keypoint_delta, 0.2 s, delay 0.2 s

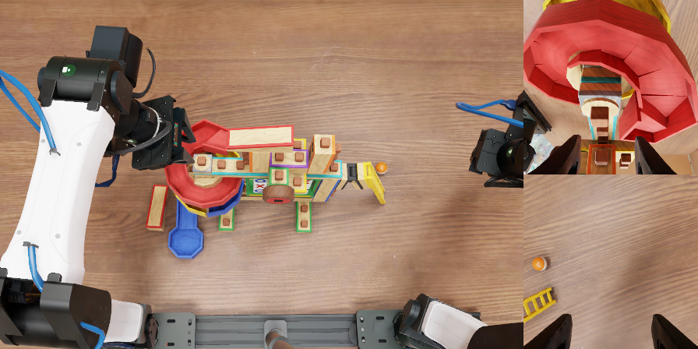R 394 690 249, 9 95 28, 95 0 -31, 49. L -107 661 254, 47 88 2, -2 -2 100, 33. Camera 910, 2 95 31, 100 -2 0

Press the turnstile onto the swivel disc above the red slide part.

R500500500504500498495500501 L444500483485505510472514502
